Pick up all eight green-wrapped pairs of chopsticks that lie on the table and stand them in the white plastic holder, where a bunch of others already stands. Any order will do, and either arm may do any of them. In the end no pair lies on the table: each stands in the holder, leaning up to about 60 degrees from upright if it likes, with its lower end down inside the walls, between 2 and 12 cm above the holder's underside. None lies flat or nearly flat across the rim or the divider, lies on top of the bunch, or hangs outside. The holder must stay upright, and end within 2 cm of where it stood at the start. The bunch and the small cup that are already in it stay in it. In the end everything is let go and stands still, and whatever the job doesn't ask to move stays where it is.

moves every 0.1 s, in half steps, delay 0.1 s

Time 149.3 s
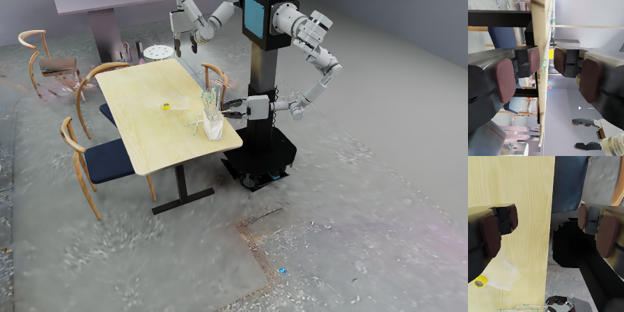C542 R419752787501600500589499547101e457706759 L483793677401503490497400500028e640724680

L500500500500500500506
hold
hold
L500500500500500500505
hold
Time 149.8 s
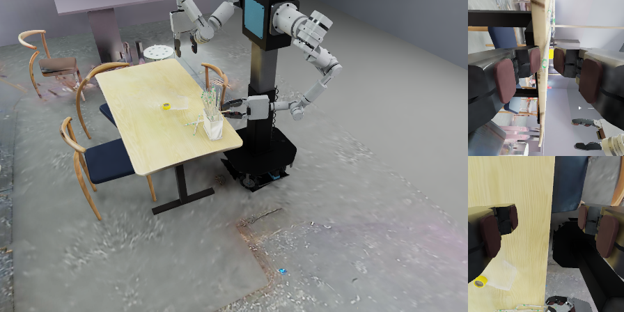C542 R419752787501600500589499547101e457706759 L483793677401503490497400500031e640724680

hold
hold
L500500500500500500508
hold
hold
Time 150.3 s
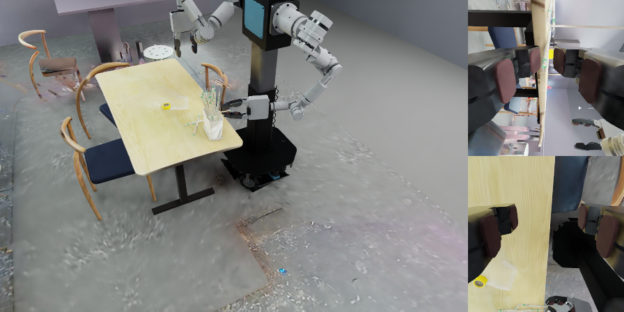C542 R419752787501600500589499547101e457706759 L483793677401503490497400500027e640724680

L500500500500500500508
hold
hold
L500500500500500500505
hold
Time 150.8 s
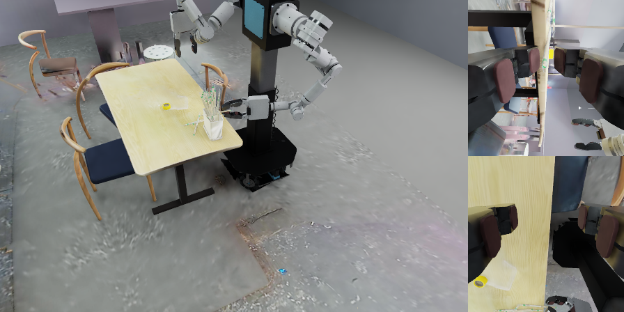C542 R419752787501600500589499547101e457706759 L483793677401503490497400500033e640724680

hold
L500500500500500500505
L500500500500500500506
hold
hold
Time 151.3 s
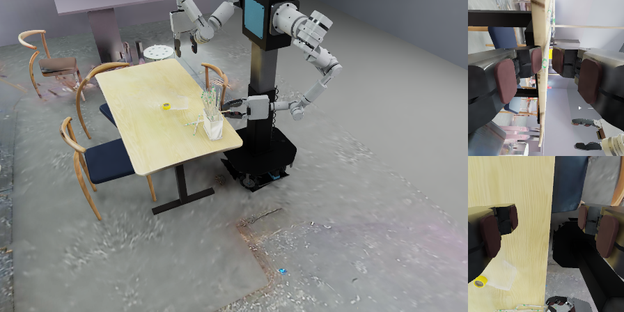C542 R419752787501600500589499547101e457706759 L483793677401503490497400500026e640724680

L500500500500500500507
hold
hold
L500500500500500500508
hold
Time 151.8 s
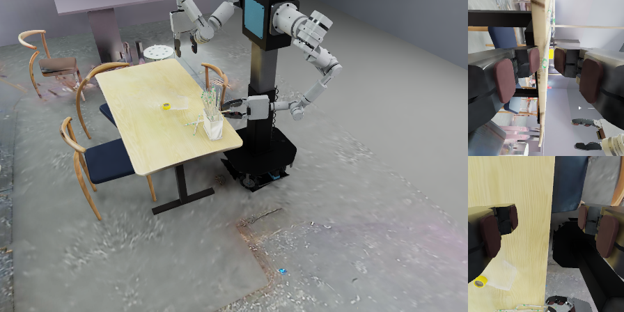C542 R419752787501600500589499547101e457706759 L483793677401503490497400500033e640724680

hold
L500500500500500500506
hold
hold
L500500500500500500505
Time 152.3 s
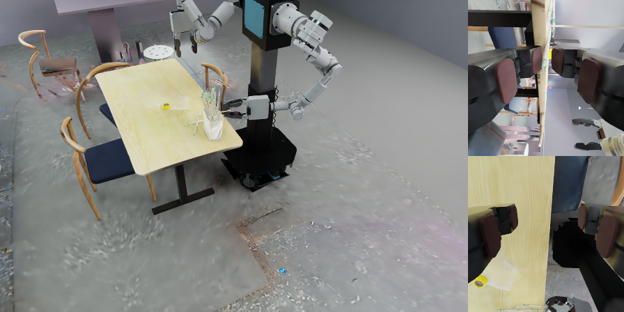C542 R419752787501600500589499547101e457706759 L483793677401503490497400500027e640724680

L500500500500500500505
hold
hold
L500500500500500500508
hold
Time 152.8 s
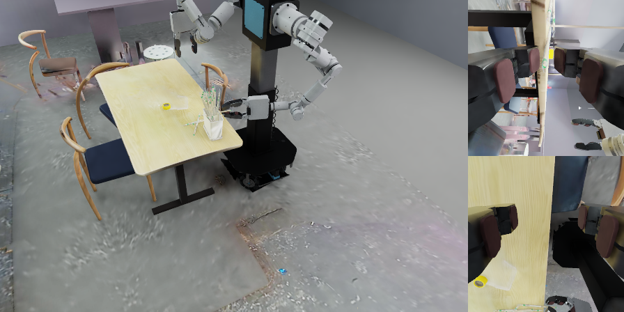C542 R419752787501600500589499547101e457706759 L483793677401503490497400500032e640724680

hold
L500500500500500500507
hold
hold
L500500500500500500506
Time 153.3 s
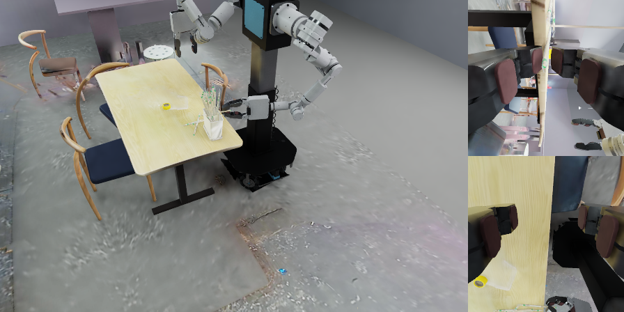C542 R419752787501600500589499547101e457706759 L483793677401503490497400500027e640724680

L500500500500500500505
hold
hold
L500500500500500500507
hold
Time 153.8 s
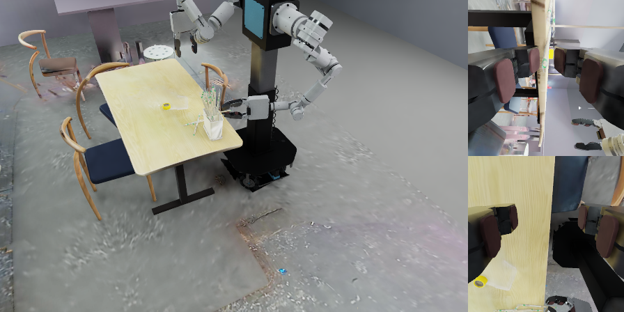C542 R419752787501600500589499547101e457706759 L483793677401503490497400500032e640724680

hold
L500500500500500500508
hold
hold
L500500500500500500507
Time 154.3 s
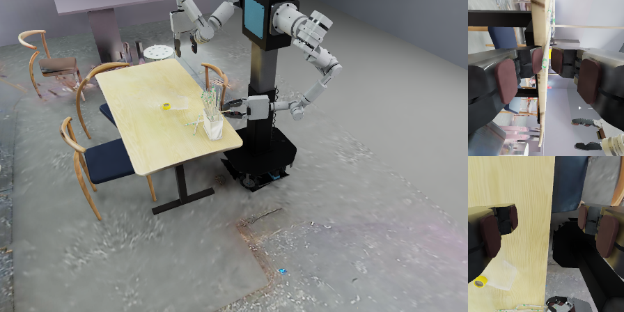C542 R419752787501600500589499547101e457706759 L483793677401503490497400500029e640724680

hold
hold
L507500499500500500520
L514500498500500500518
L514500494500500500530
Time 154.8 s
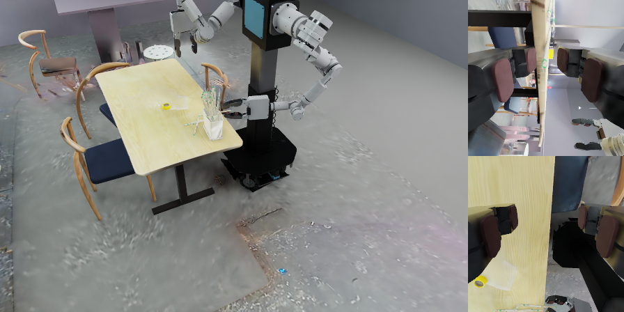C542 R419752787501600500589499547101e457706759 L484793677401503490497400500046e640724680

L511500492500500500527
L506500492500500500533
L504500491500500500525
L503500495500500500514
L502502496500500500505
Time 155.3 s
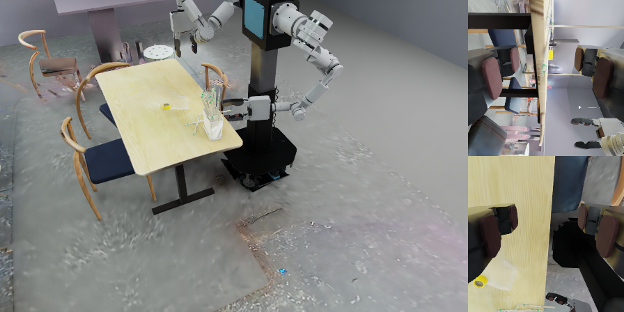C542 R419752787501600500589499547101e457706759 L485793675401503490497400501100e641724679

hold
hold
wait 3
L500500500500500500487
L500500500500500500487
hold
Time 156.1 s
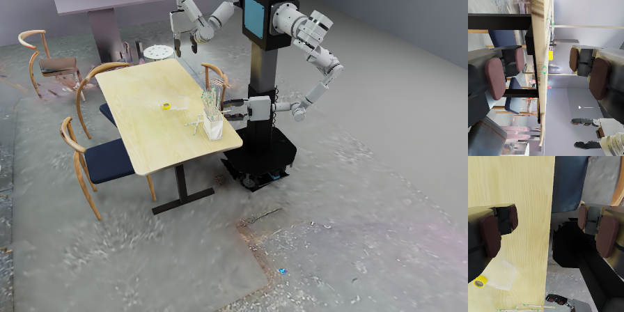C542 R419752787501600500589499547101e457706759 L486793675401503490497400501085e641724678

hold
hold
hold
hold
hold
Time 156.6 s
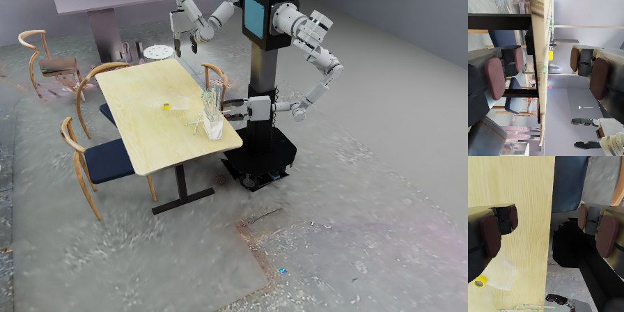C542 R419752787501600500589499547101e457706759 L486793675401503490497400501085e641724678

L500500500500500500506
hold
hold
hold
hold
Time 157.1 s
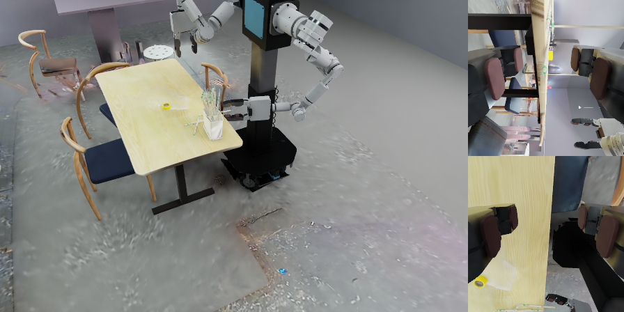C542 R419752787501600500589499547101e457706759 L486793675401503490497400501085e641724678

L500500500500500500505
hold
hold
L500500500500500500505
hold
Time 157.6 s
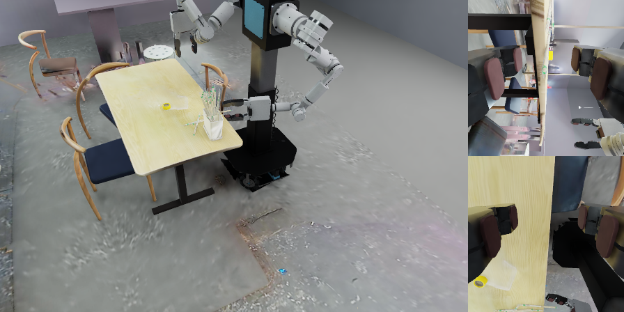C542 R419752787501600500589499547101e457706759 L486793675401503490497400501086e641724678

hold
hold
hold
L500500500500500500505
hold
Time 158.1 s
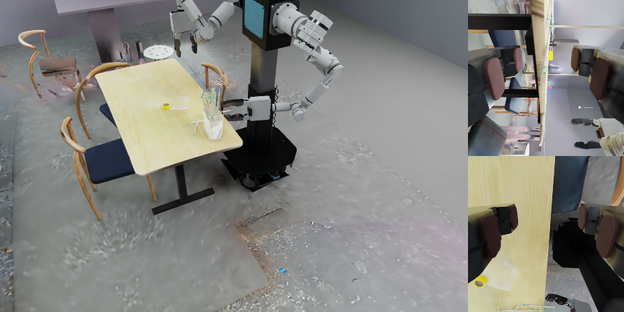C542 R419752787501600500589499547101e457706759 L486793675401503490497400501087e641724678

hold
L500500500500500500506
hold
hold
hold
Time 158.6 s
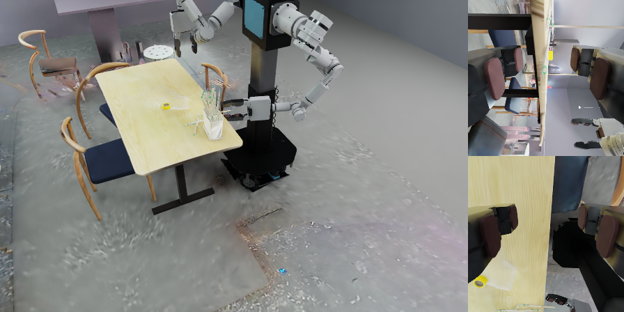C542 R419752787501600500589499547101e457706759 L486793675401503490497400501087e641724678

hold
L500500500500500500505
hold
hold
L500500500500500500506
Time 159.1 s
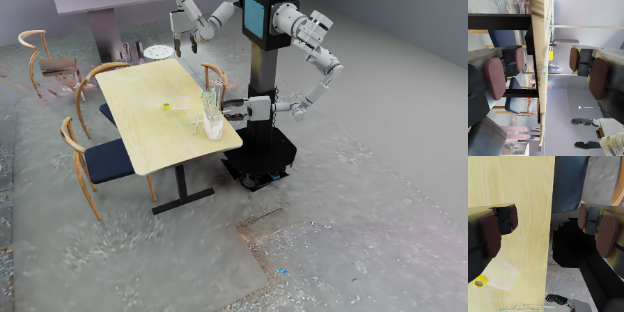C542 R419752787501600500589499547101e457706759 L486793675401503490497400501086e641724678

hold
hold
hold
hold
L500500500500500500505
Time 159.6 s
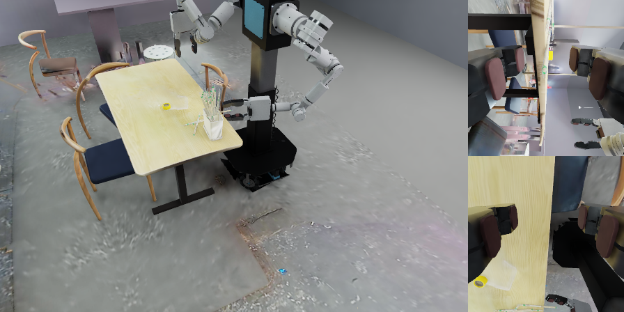C542 R419752787501600500589499547101e457706759 L486793675401503490497400501086e641724678

hold
hold
L500500500500500500506
hold
L500498500500500500485
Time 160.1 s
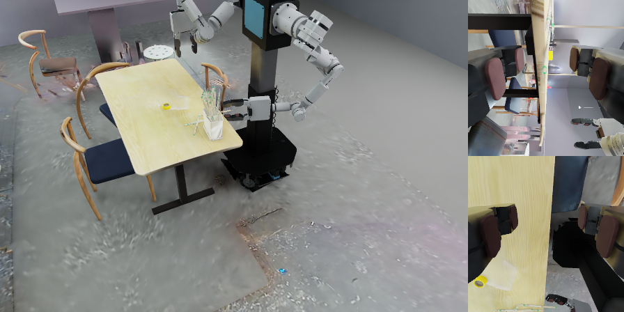C542 R419752787501600500589499547101e457706759 L486793675401503490497400501085e641724678

L500498500500500500486
L502500501500500500486
L500500500500500500485
hold
L500500500500500500488
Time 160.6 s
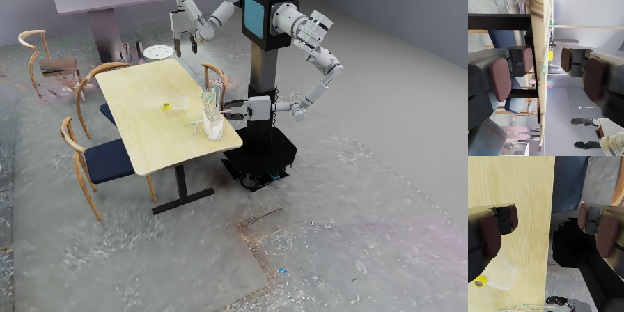C542 R419752787501600500589499547101e457706759 L486793675401503490497400501054e641724678

L500500500500500500484
L500500500500500500507
L500500500500500500494
hold
L500500500500500500510
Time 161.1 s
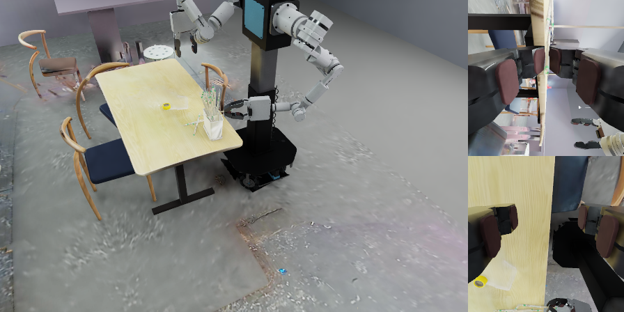C542 R419752787501600500589499547101e457706759 L486793675401503490497400501020e641724678

hold
hold
L500500500500500500508
hold
hold
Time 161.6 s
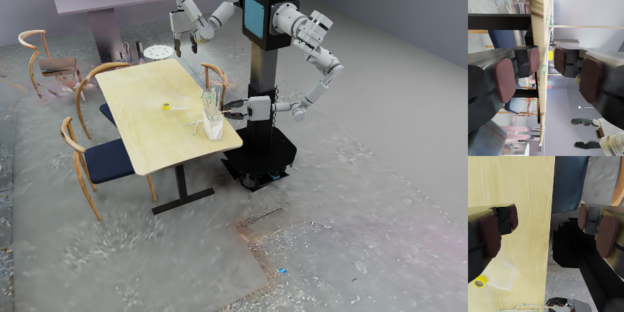C542 R419752787501600500589499547101e457706759 L486793675401503490497400501033e641724678

L500500500500500500505
hold
hold
L500500500500500500505
L500500500500500500506
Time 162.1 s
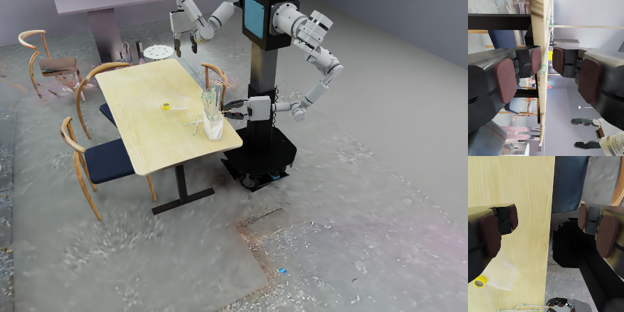C542 R419752787501600500589499547101e457706759 L486793675401503490497400501031e641724678

hold
hold
L500500500500500500508
hold
hold
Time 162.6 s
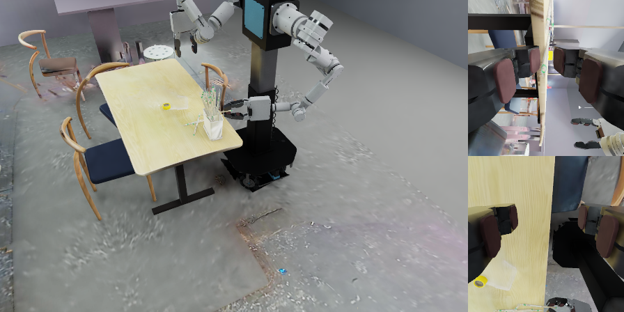C542 R419752787501600500589499547101e457706759 L486793675401503490497400501027e641724678

L500500500500500500507
hold
hold
L500502500500500500506
L500502500500500500505
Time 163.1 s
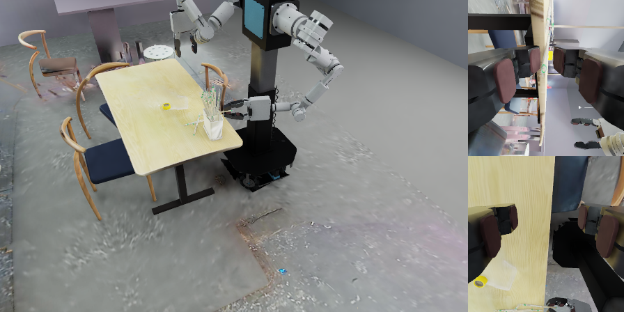C542 R419752787501600500589499547101e457706759 L486793675401503490497400501032e641724678

hold
hold
L500500500500500500506
hold
hold
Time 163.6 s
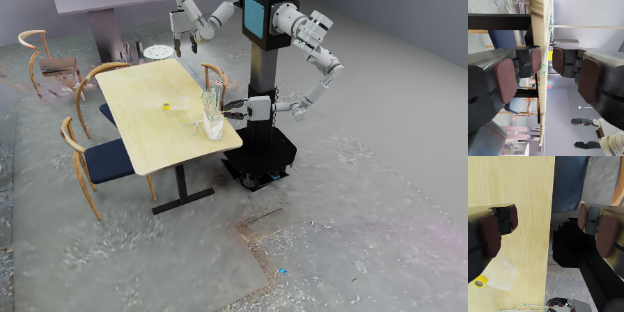C542 R419752787501600500589499547101e457706759 L486793675401503490497400501026e641724678

L500500500500500500508
hold
hold
L500500500500500500507
hold
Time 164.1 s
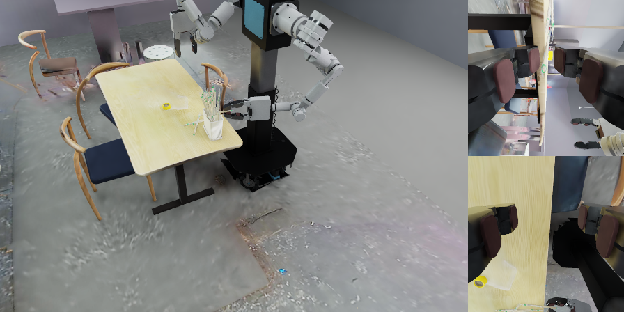C542 R419752787501600500589499547101e457706759 L486793675401503490497400501033e641724678

hold
L500500500500500500506
hold
hold
hold
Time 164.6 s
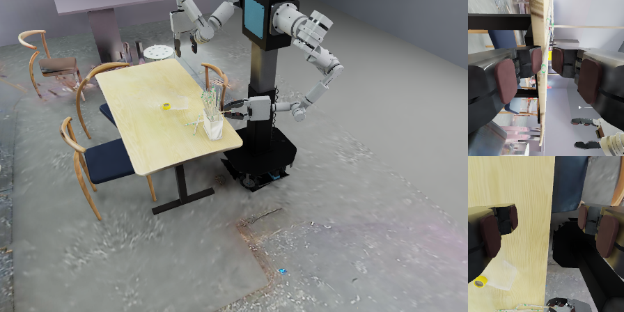C542 R419752787501600500589499547101e457706759 L486793675401503490497400501027e641724678

L500498500500500500506
hold
hold
L500500500500500500508
hold
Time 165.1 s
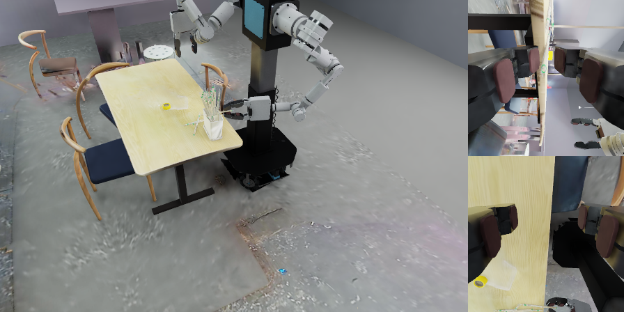C542 R419752787501600500589499547101e457706759 L486793675401503490497400501033e641724678

hold
L500500500500500500508
hold
hold
L500500500500500500505
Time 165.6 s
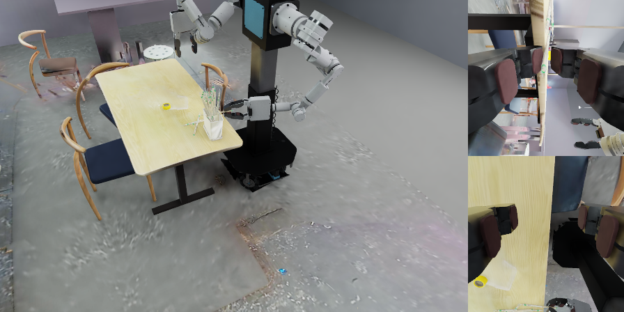C542 R419752787501600500589499547101e457706759 L486793675401503490497400501029e641724678

hold
hold
L500500500500500500505
L500500500500500500506
hold
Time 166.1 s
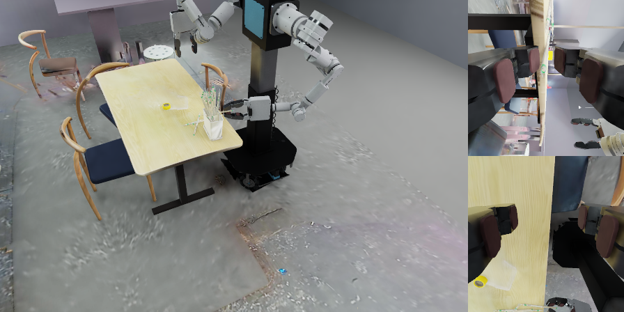C542 R419752787501600500589499547101e457706759 L486793675401503490497400501034e641724678

hold
L500500500500500500508
hold
hold
L500500500500500500507
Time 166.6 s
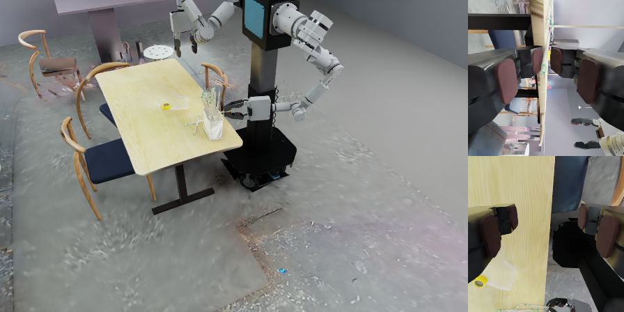C542 R419752787501600500589499547101e457706759 L486793675401503490497400501023e641724678

hold
hold
L500500500500500500506
hold
hold
